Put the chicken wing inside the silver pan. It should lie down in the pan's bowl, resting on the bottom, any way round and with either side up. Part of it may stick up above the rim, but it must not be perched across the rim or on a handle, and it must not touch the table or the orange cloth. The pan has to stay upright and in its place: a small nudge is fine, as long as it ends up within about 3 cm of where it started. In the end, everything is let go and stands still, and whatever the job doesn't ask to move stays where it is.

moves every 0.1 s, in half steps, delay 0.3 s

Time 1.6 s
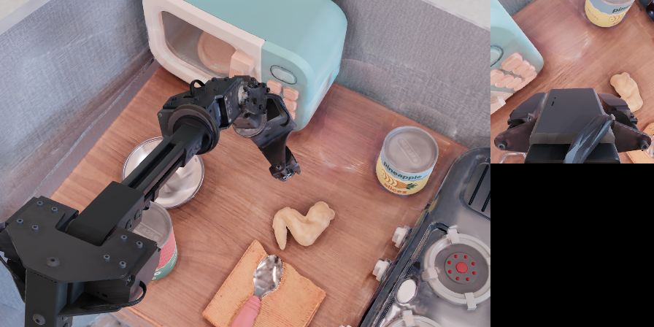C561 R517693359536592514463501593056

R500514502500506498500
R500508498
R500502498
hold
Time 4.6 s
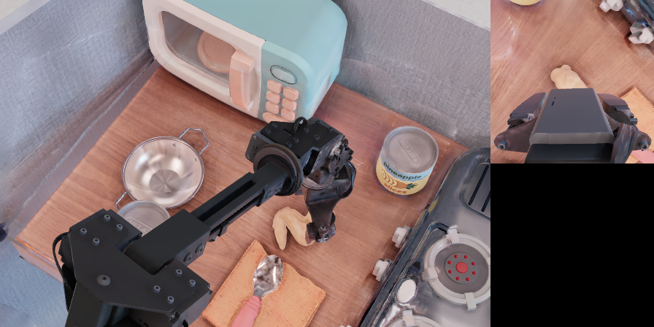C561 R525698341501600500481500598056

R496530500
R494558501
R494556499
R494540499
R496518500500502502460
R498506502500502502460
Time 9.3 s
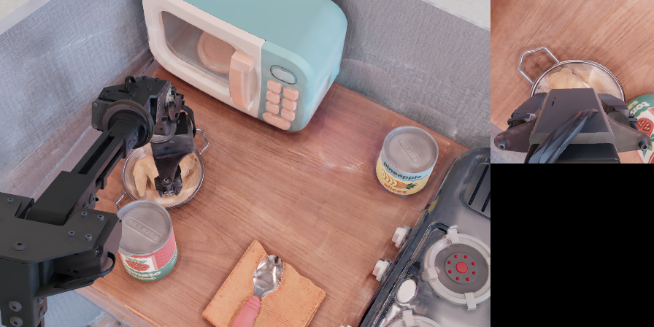C561 R482702358499600502483498599054

R502476504
R501446506
R502416504
R502398504
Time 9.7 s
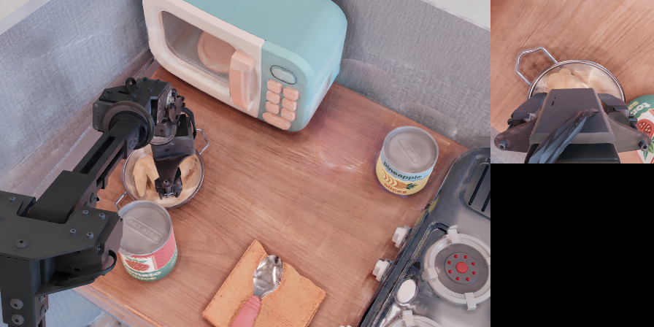C561 R482703358499600500483499599054

R503424506506500497500
R502464504
R502490500
R502492500
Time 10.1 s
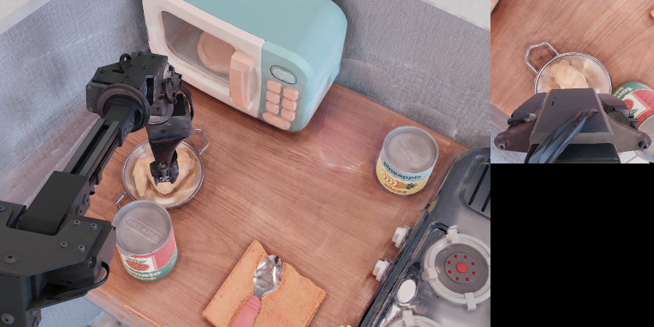C561 R482692358498600498483502598054

R502492500
R502492500
R502494500
R502494500
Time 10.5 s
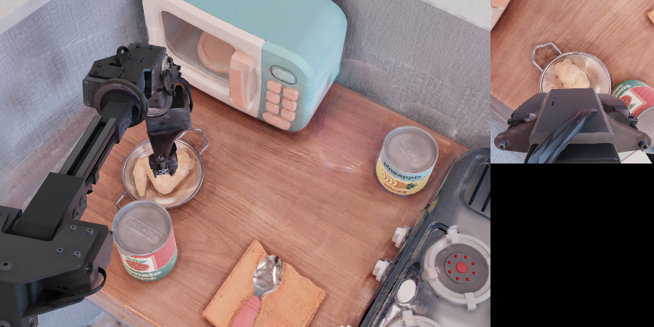C561 R482690358498600499483501599054

hold
hold
hold
hold
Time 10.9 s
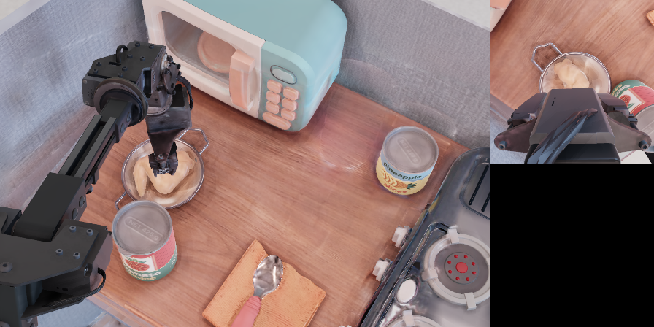C561 R482689358498600499483501599054

hold
hold
hold
hold
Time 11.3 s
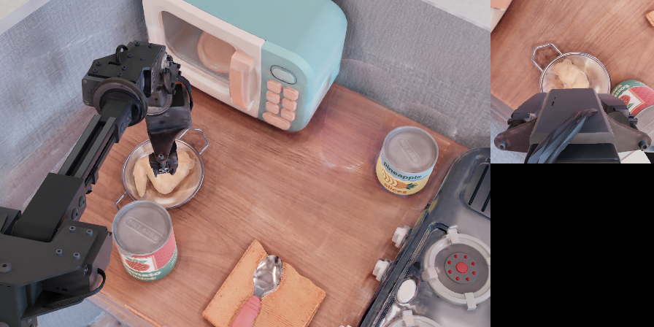C561 R482689358499600499483501599054

hold
hold
hold
hold
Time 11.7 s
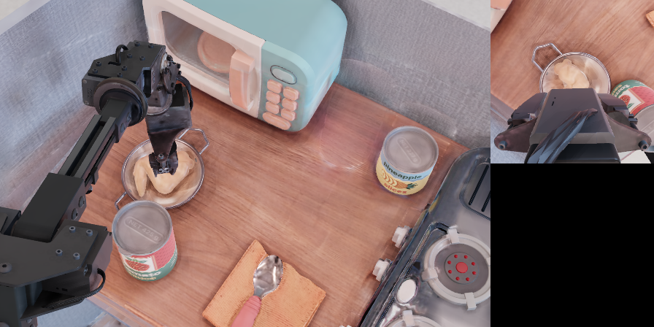C561 R482689358499600499483501599054

hold
hold
hold
hold
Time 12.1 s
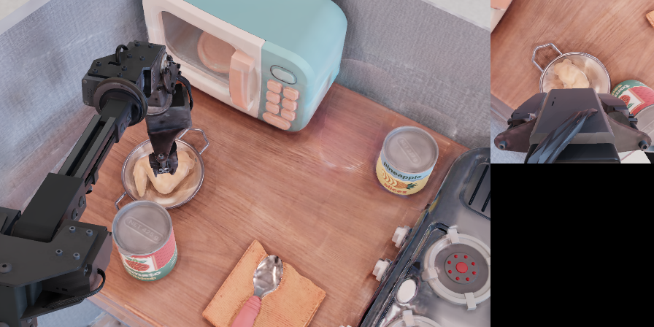C561 R482689358499600499483501599054

done
